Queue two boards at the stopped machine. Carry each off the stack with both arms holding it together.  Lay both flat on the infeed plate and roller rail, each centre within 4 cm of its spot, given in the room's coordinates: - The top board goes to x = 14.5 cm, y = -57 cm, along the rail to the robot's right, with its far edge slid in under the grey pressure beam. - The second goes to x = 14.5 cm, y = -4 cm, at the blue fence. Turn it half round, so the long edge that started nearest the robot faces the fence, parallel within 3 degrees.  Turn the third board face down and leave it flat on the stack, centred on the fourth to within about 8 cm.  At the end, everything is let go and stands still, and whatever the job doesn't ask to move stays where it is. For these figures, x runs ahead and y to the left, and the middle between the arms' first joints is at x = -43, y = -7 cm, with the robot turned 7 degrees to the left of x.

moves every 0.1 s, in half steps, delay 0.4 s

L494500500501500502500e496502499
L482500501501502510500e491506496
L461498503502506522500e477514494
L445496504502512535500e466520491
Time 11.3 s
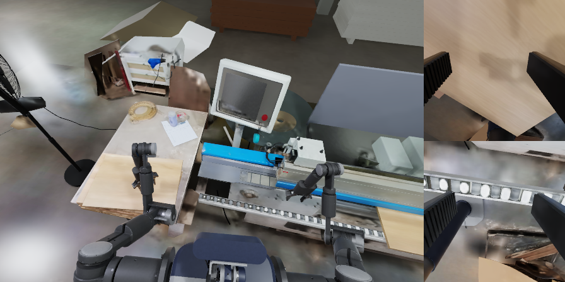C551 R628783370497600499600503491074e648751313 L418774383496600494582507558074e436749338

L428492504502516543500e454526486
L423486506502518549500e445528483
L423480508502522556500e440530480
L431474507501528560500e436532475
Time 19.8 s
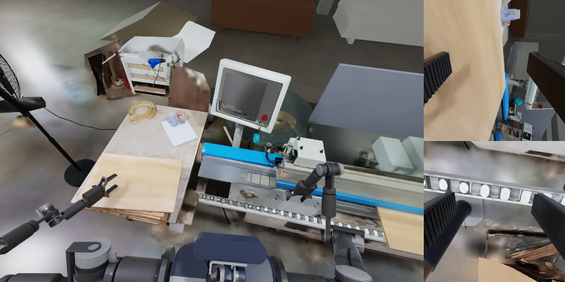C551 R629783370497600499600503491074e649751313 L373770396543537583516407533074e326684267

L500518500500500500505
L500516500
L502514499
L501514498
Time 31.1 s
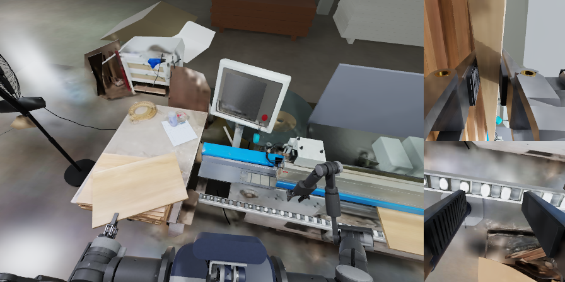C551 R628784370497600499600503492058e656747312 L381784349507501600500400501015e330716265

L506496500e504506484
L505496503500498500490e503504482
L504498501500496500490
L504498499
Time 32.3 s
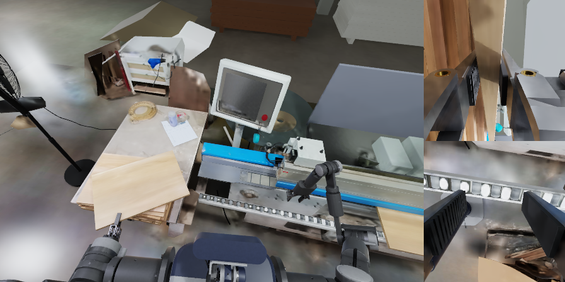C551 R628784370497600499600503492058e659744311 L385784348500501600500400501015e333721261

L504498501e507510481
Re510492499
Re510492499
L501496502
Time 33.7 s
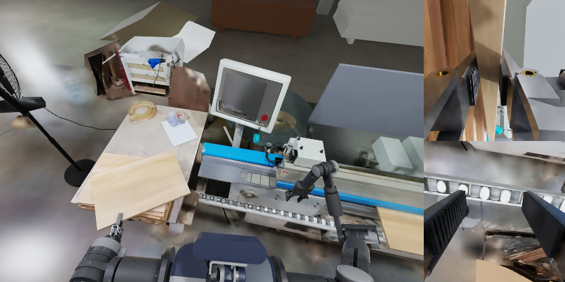C551 R626786372501600501600499493058e659744312 L387784348498501600500400501015e334723258

R364528550533460476500e431512522
R351512547538456479500e431510522
R344496537539452484500e437506518
R339484526538452487500e442502517
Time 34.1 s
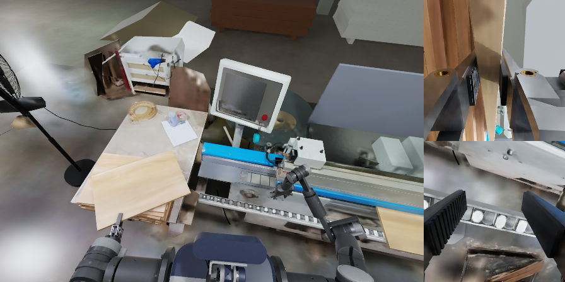C551 R610797382516597517598483510058e649747315 L387784348498501600500400501015e334723258

R348476515535456490500e445500518
R364472506531462493500e454498513
R396476499524470495500e465498510
R434484494514482498500e481498506
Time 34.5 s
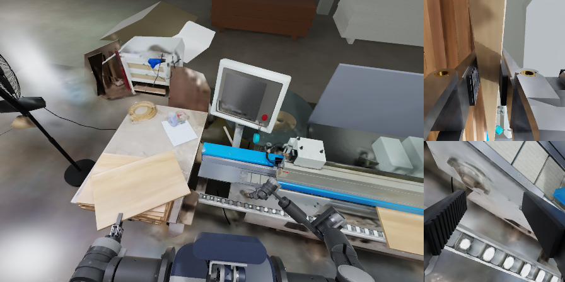C551 R580798392519585549587462531058e636749319 L387784348498501600500400501015e334723258

R474494497504494501500e492500502
R493498498
hold
hold
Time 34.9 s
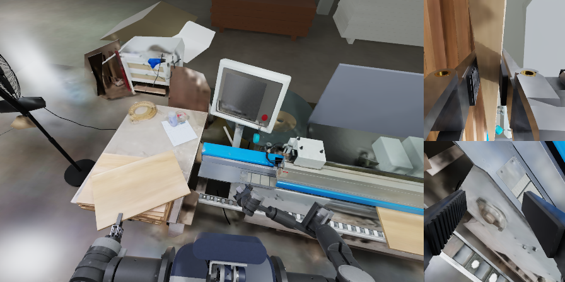C551 R555793394507571570576450543058e628749322 L387784348498501600500400501015e334723258

hold
R495502506501498498500e498500501
R484502517509494495500e492498502
R465500531520488490500e485496506
R445498541529480485500e474494510
R422494546536472481500e466494512
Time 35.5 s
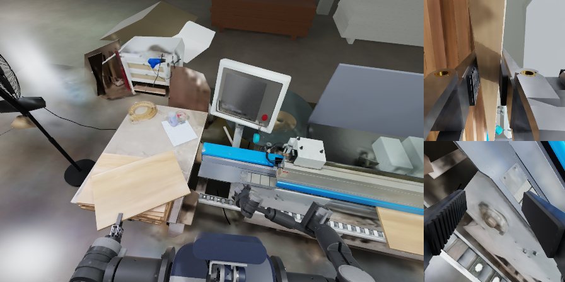C551 R554793394507571570575450543058e627749322 L387784348498501600500400501015e334723258

R404486542541466478500e460492514
R383478534547458474500e456488515
R364472519550450471500e454486515
R354472499551446468500e454486515
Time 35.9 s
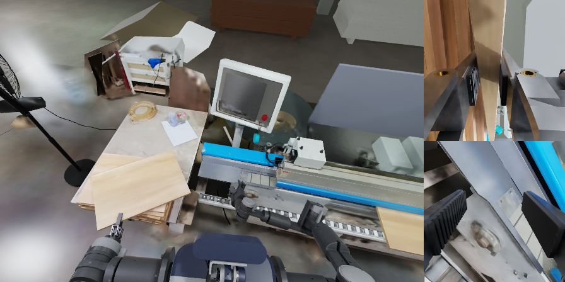C551 R543792403502554584563434541058e622748324 L387784348498501600500400501015e334723258

R350476477551444467500e456484515
R353484459548444465500e458482514
R368492449541448469500e462484513
R395502447534458473500e470486511
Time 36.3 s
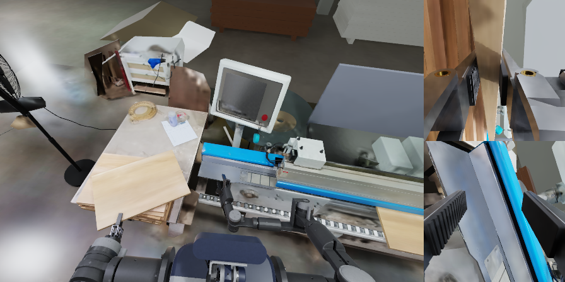C551 R520787408482527595539413532058e615746326 L387784348498501600500400501015e334723258

R423506456527468480500e475490507
R454506470515480487500e487492504
R485502490505492494500e497496503
hold
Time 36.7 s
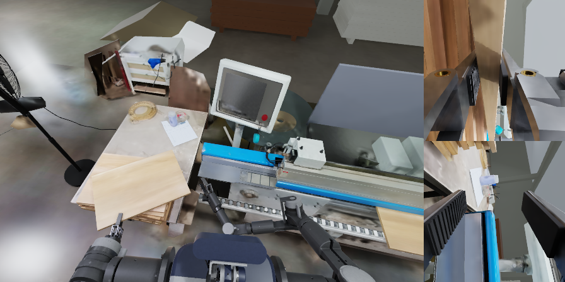C551 R489784398446502584505400506058e607742329 L387784348498501600500400501015e334723258

hold
hold
hold
R488500495
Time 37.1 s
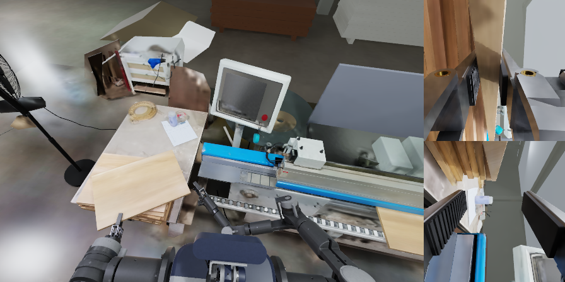C551 R483784395439500579500400500058e604741330 L387784348498501600500400501015e334723258

R478500490
R473500485
R473500485e487528477
R471500486e490532472
R478506490
R478502490
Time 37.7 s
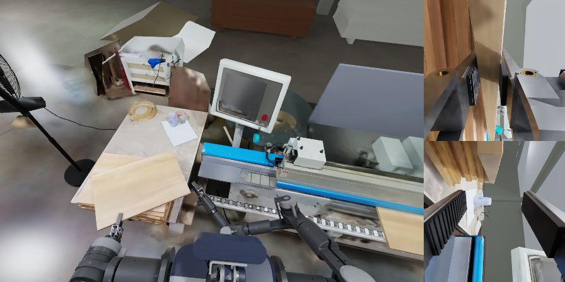C551 R480784394438500579499400499058e603742329 L387784348498501600500400501015e334723258

R480500489
R487500491e496522478
R488500493e499526475
R490506495
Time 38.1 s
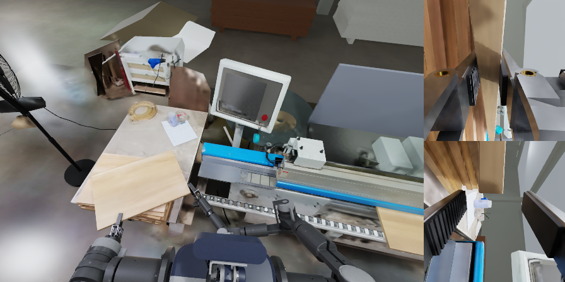C551 R474784391439500579500400499058e600746325 L387784348498501600500400501015e334723258

R486504494
R488502493
R488500493e494520479
R488500493e497524476
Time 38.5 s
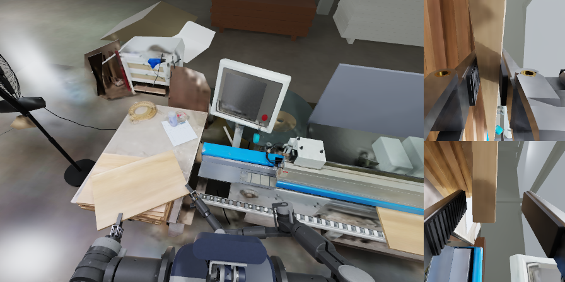C551 R471784390439500579500400499058e598749322 L387784348498501600500400501015e334723258

R494506495
R493504496
R493500496
R493500496e497516482
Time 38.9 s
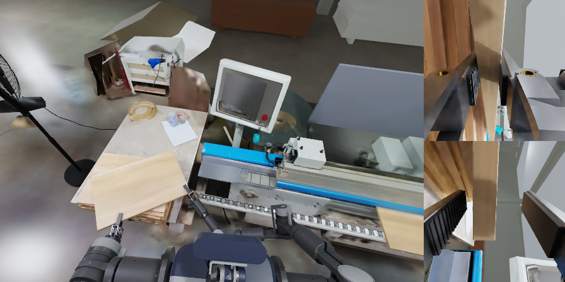C551 R468783388438499579500400499058e596751320 L387784348498501600500400501015e334723258

R493500496e498520478
R499506498
R499504498500500500460
R499500498500500500460
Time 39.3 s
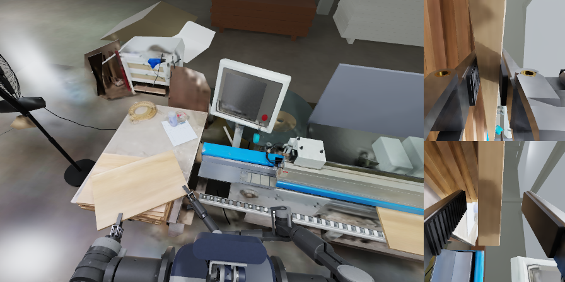C551 R467783388438500579500400499058e595753318 L387784348498501600500400501015e334723258

R500500500500500500460
R500500500500500500472
R500500500500500500485
R500500500502500499486
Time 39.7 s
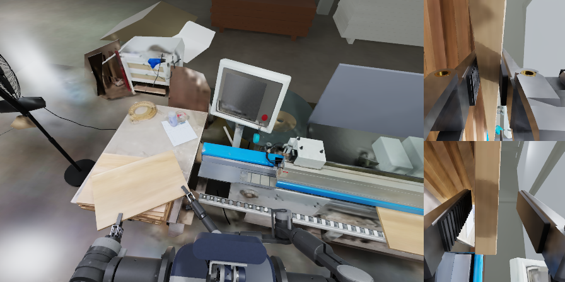C551 R466783388438499579500400499038e595755315 L387784348498501600500400501015e334723258

R500500500502500499486
R500488500
R500478500
R500482500
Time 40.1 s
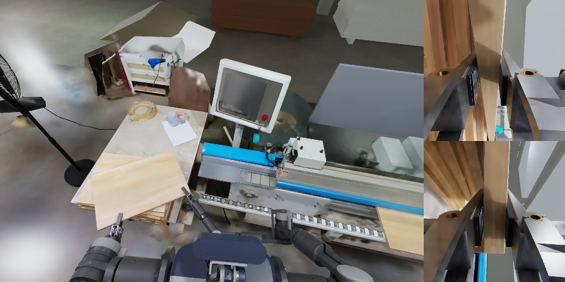C551 R466785387438500579501400501015e595755315 L387784348498501600501400501015e334723258

R500492500e502506493
Re502508491
hold
hold
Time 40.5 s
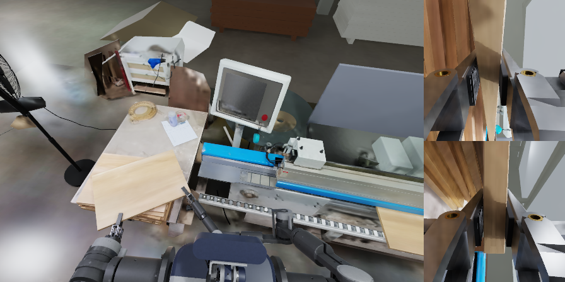C551 R467784387438501579500400501015e596755315 L387783348498500600500400500015e334723258

hold
R498496492 L499500488498498501490
R496494485 L499498475498496501490
R494494479500498500490 L499498469
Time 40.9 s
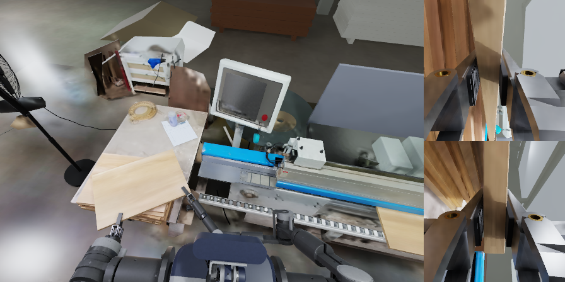C551 R467783387438501579500400501015e596756315 L387783348498500600500400500015e334723257

R496494478502496499490 L501500468499496502490
R496494480e512516484 L502500470
R496496480502498499490e510518478 L502500470
R498498480500496500490 L500500471499498502490
R499496488 L501502481e504502478
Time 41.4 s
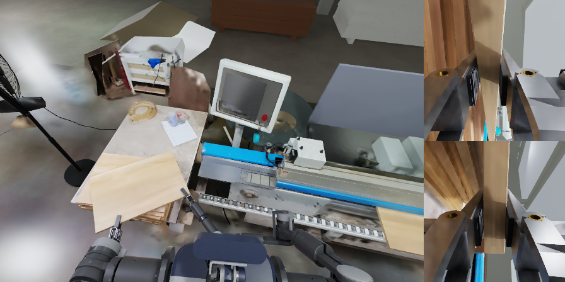C551 R466782383437500578500400501015e597757314 L386782343495500600500400500015e334723256

R502498491 L505504480498498501490e507506475
R502496487502498499490e511512486 L507502473498496501490
R501498483502496499490e515512485 L510504470498496501490
R504500484 L511504472499496502490
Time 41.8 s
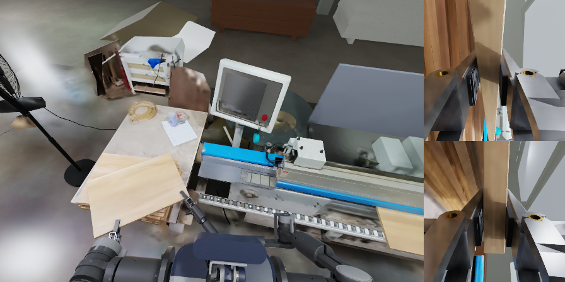C551 R465782380436500577500400501015e599759311 L386781339494500600500400500015e335724254

R504498484501496498490 L511504472498496501490
R503498482 L510504470500496500490
R504498486502496499490 L510504470501496502490
R502498487 L509504474
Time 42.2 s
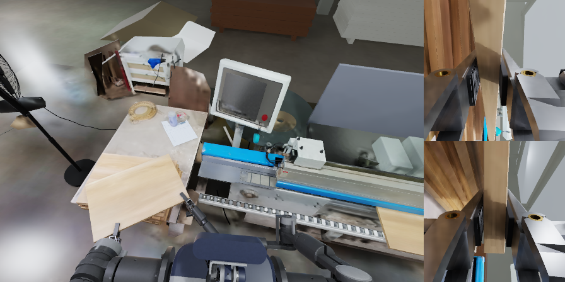C551 R465782376434500575501400501015e601761310 L388781333491501600501400501015e337725249

R509498489502496499490e520510490 L515502479498496501490e515510473
R514498490e526510490 L522502481e518514470
R521502494500498500490 L524504481498496501490
R516498491502496499490 L522504481
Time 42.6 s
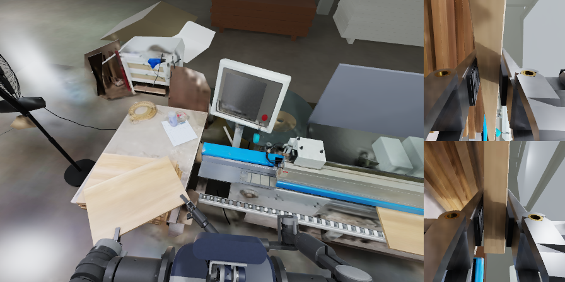C551 R466782373432500573500400500015e603761310 L390781328489500599500400500015e339728246

R517498493 L524502481499496502490
R517498493501496498490 L524502481
R516498491 L524502481498496501490
R515496496 L520502484
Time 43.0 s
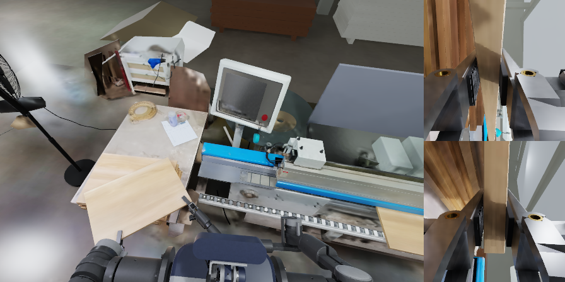C551 R469782371430500572501400501015e608762309 L394781324486500599501400501015e343731241

R520498496502498499490 L524504489
R526498497 L527502494e522516477
R529498498 L530502495e524516476
R529498498 L529502494
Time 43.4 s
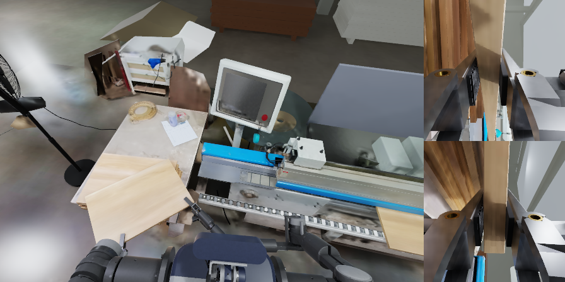C551 R472782370429501570500400501015e613761310 L398781321484501599500400501015e346734238

R529498498 L529504494
R529498498 L530502495
R529498498 L530502495501498502490
R521498500 L524502495
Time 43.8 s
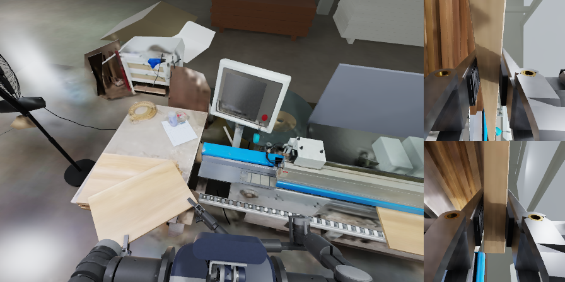C551 R478782369428500570501400501015e618761310 L404781320483501599500400501015e350738234

R521498500 L525502499
R525496501 L526500503
R530498502 L528500502498502501490e518508482
R530498502 L530502502e517506480
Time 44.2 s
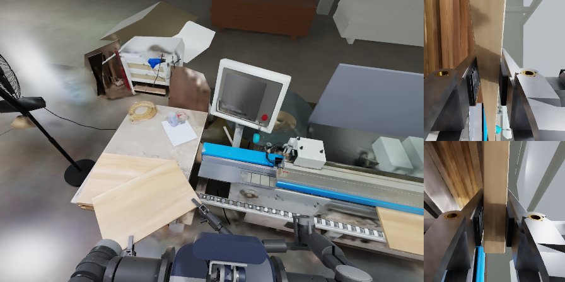C551 R483782368428500569500400501015e623760310 L409781319483501599500400501015e354741232

R529498500 L528502502
R529498500 L528502502500502500490
R530498502502502499490 L528502502
R521498502 L520502503
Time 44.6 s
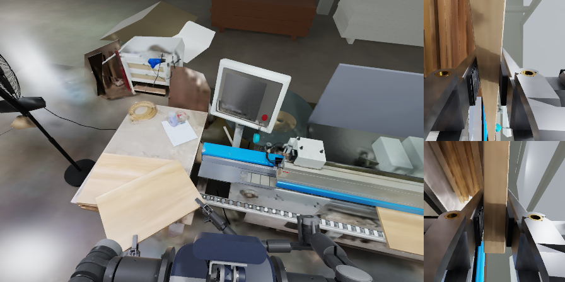C551 R489782368428500570501400501015e629759310 L415781320483501599501400501015e357744230

R521498500e513488509 L520500505499502502490e514502483
R525498501501502498490e515486510 L524500505e515502481
R527496500501504498490 L524502505501502502490
R529496500 L527502507
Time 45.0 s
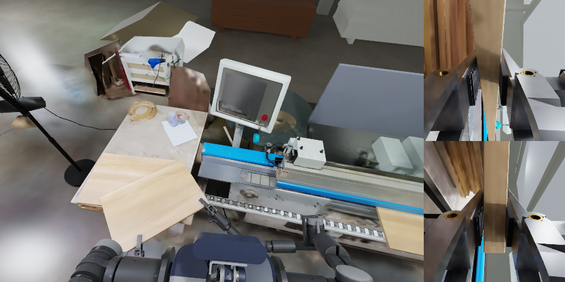C551 R494782368429500570501400501015e633758309 L419781320484501599500400501015e360746229

R530498502 L527500507499504502490
R530500502502502499490 L527500507e516504485
R530498502 L525500507e519504480
R521498500502502499490e512486511 L520502503500502500490
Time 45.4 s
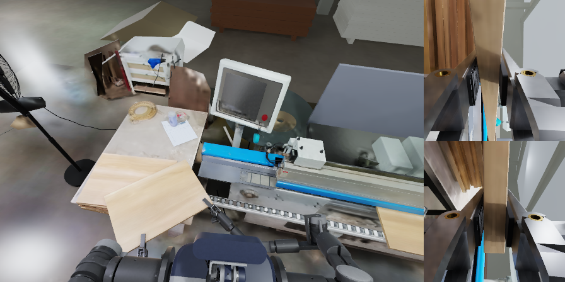C551 R500781369430501572500400501015e637756310 L425781321486500599500400500015e364747226

R521498502e508486514 L520502505
R523496502502502499490 L523500508501504502490
R530498502502504499490 L526500511e516502485
R529498500500504500490 L526500509498504501490e519502480
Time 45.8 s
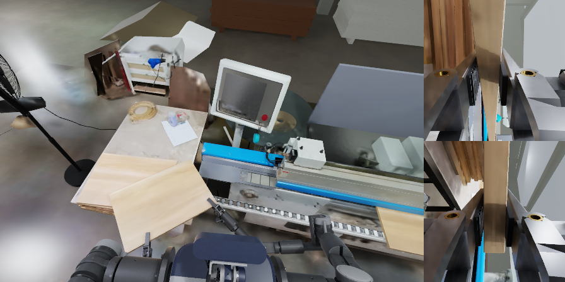C551 R506782369431501573500400501015e642755309 L430781323488501599500400501015e367749225

R529500500499504498490e514488506 L525500507
R529498500e514484511 L526500509501504502490
R528494502502504499490 L526500509
R517496501 L514500506e514498483
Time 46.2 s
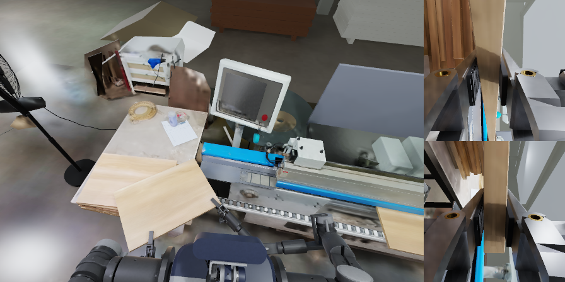C551 R510782369433500574500400501015e644753310 L433781325490500600500400500015e369750224

R516500499 L516500506498504501490e515496479
R523498500502502499490e510488507 L519502507
R530498502502504499490e511486509 L524500512501504502490
R527496500502504499490 L527500513501504502490
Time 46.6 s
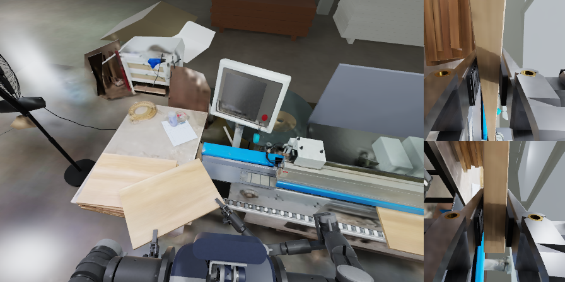C551 R516781369435501576500400501015e648751311 L438781327492500600500400500015e372752223

R527498500502504499490 L524500512501504502490e517502487
R527498500502504499490 L524500512500506500490e518500482
R529498500499504498490 L524502510
R523498502499504498490e507486510 L519500507498502501490
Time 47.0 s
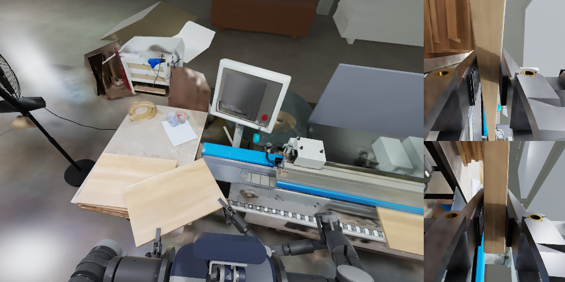C551 R521782369436500577500400501015e650750311 L442781329495501600500400501015e374752221

R523498502502504499490e504486513 L522500510499504502490
R523496500502504499490 L523498514501506502490
R527496500502506499490 L525500514501506502490e515500487
R529496500 L525500514501506502490e520498482
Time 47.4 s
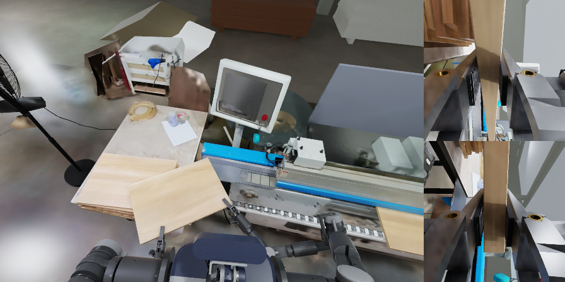C551 R527782369439501579500400501015e653748310 L447782331498501600500400501015e377753220

R529500498500506500490 L522500512499504502490
R531500499500506500490e507488508 L524500512498506501490
R523498500502504499490e502486514 L520500511
R521494500502504499490 L520500513501506502490e516502491
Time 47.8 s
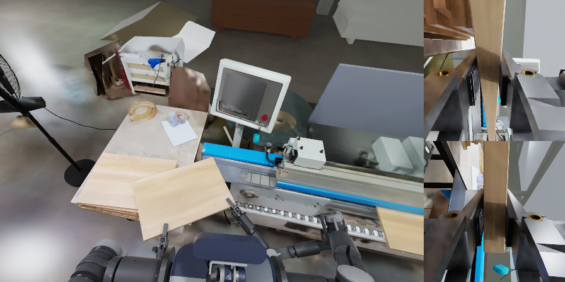C551 R532781369442500581500400501015e655747310 L451781334501500600500400500015e379754220

R525496499501506498490 L523500516501506502490e518502489
R529498498501506498490 L521500517501506502490
R529498498502506499490 L525500516500506500490
R529500498500506500490e502492508 L524500518501506502490e514506498
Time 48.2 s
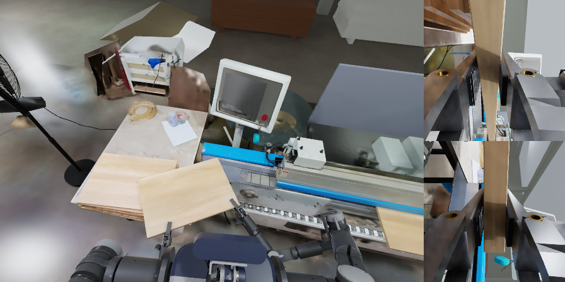C551 R538782369445500583500400501015e657745311 L455781337505501600500400501015e381755219

R529500498500506500490e501488512 L524498518501506502490e517504493
R520496498502504499490 L518498513500504500490
R522498498502506499490 L521498515500506500490
R526496497502508499490 L522500519501508502490
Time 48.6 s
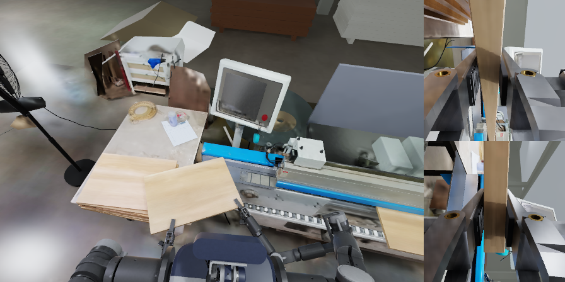C551 R545782368449501586500400501015e659745309 L461782341511501599500400501015e384756219

R528498496499508498490e501496504 L524500518501508502490e512504497
R526498497499508498490e498492509 L524498518501508502490e517502493
R524496497502506499490 L522498519501506502490
R526498497502506499490 L522498519501508502490
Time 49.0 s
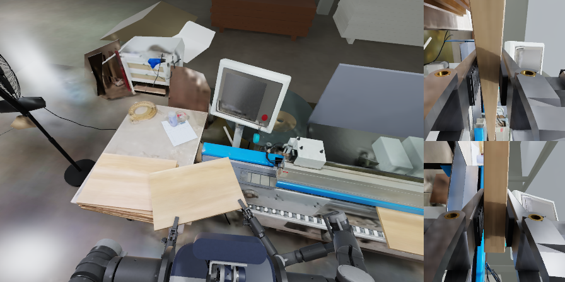C551 R549782368453500588500400500015e660744310 L464781344514501599500400501015e385757220

R528498496502508499490 L524498518500508500490
R516498497 L516498512e513502496
R513500496499504498490e493494512 L516498512500504500490e517502493
R522498496499506498490e488488522 L517500516501506502490
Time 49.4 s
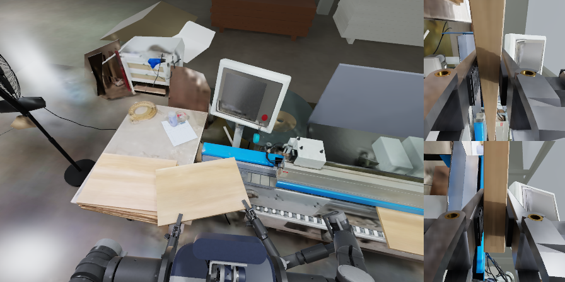C551 R555781367458501591500400501015e660743310 L469781347520500598500400500015e387758220

R519494494502506499490 L521498517501508502490
R522494496502506499490e491498511 L525498520501508502490
R524500495502508499490 L525498520501508502490e510510507
R520496496502506499490e487498512 L522498519501508502490e512508505
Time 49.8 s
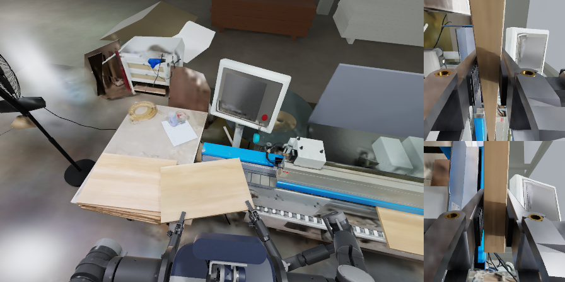C551 R561782366463501593500400501015e660743311 L473782351525501597500400501015e389760222

R513498496 L514498513
R513496496502504499490 L516498512500506500490
R519496494502508499490 L521498517500508500490
R521498494499508498490e473496522 L525498520502508501490
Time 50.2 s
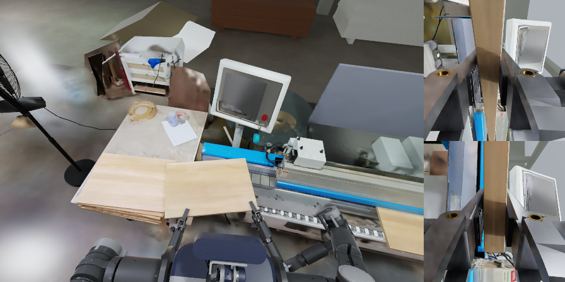C551 R565782365467501594500400501015e657741315 L477781354530501595500400501015e389762224

R519498494499508498490e470492527 L524498518502508501490
R515494496502506499490e482500511 L522498519501508502490e510510512
R517498493502506499490e490506501 L522498519501508502490e512510511
R519498494500506500490 L521496517501506502490
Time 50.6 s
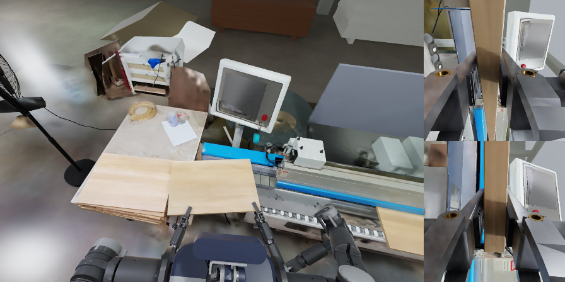C551 R570782364472501596500400501015e655741316 L481782357534501594500400501015e390764227

R517498493500506500490 L521498517501508502490
R513494494502506499490e493508498 L522498519502508501490
R517498495502508499490e496510493 L525498520502508501490
R519500493500508500490e493508496 L525498520501508502490
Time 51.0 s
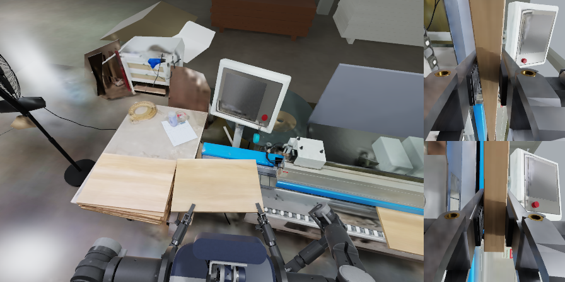C551 R575782362478501598500400501015e649740321 L486782361540501592500400501015e391766231

R521500492500508500490 L524498518501508502490
R515498494500506500490e490506501 L524498518502508501490
R519498494500508500490 L524498518502510501490
R510496497e495506497 L518498513501508502490
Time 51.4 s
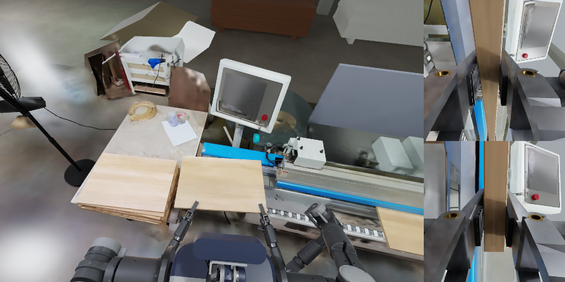C551 R579781362483501599499400501015e646740323 L490782365545501589500400501015e391769236

R512498497502504499490e502508493 L517496514501506502490e505508517
R517498495500508500490e502510491 L521498515501506502490
R515510496500508500490 L519508515502506501490
R508516498e502516487 L518518511502506501490
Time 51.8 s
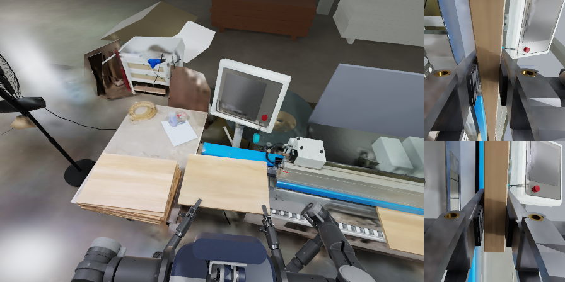C551 R582781360488501599499400501015e643741324 L494782369550501587500400501015e391771242

R510522497500504500490e507518481 L516522512501506502490
R513524496 L515522510
R507526496500504500490 L512522507502504501490
R506526498 L509526504
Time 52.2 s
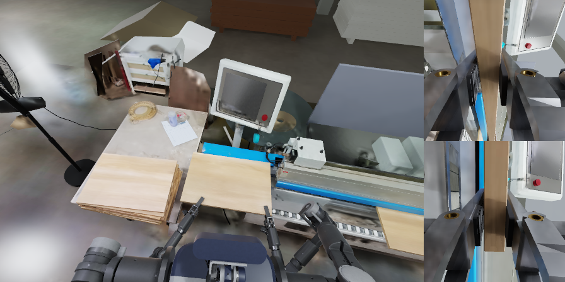C551 R586782360493500600499400500016e641743323 L498784372554500584499400501015e390772248

R502528499 L505528503
R504528499 L507528502
R503528497e484512496 L507528502
R503528497500502500490e482512497 L507528502
